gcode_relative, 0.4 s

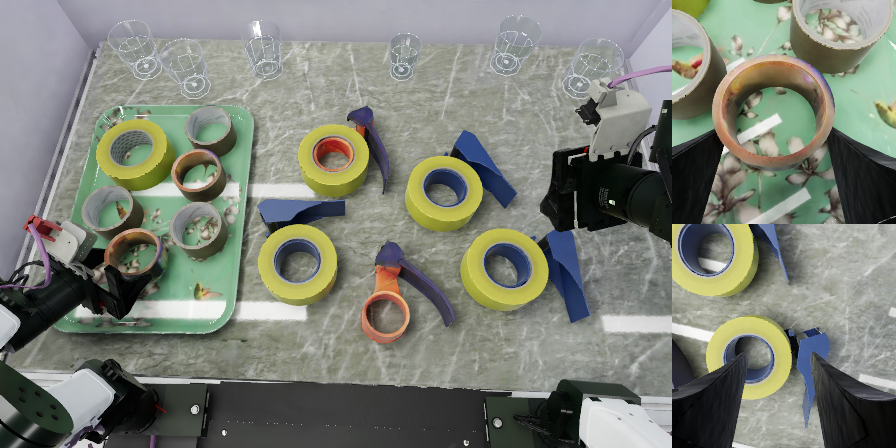R 281 -291 185, 64 18 -75, 27 -96 0, 50. L 213 363 50, 78 -44 -44, -48 -88 3, 82. Camera -1 2 731, 40 3 -92, 3 -100 -2

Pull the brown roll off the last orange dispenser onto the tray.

T1 G91 G1 X0.0 Y0.0 Z0.0 A0.0 B0.0 C0.0 S50.0
T2 G91 G1 X0.2 Y0.5 Z0.6 A0.1 B-0.1 C-0.1 S65.2
